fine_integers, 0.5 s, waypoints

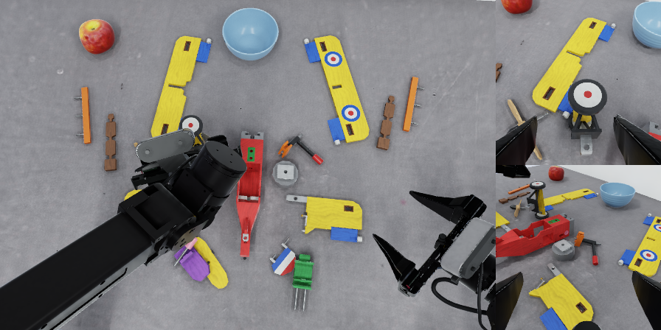R 271 -243 158, 66 67 -35, 72 -70 2, 92. L 396 101 140, 76 20 -61, 28 -96 3, 61. Camera 145 -8 766, 32 0 -95, 1 -100 0
27064,-24296,15826,-20956,-9017,-14639,9200,39572,10106,14027,-27107,-4044,-13345,6089

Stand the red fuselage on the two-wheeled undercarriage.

27047,-23538,16095,-20313,-9709,-14064,9200,41513,9093,12648,-27061,-4086,-12579,6056
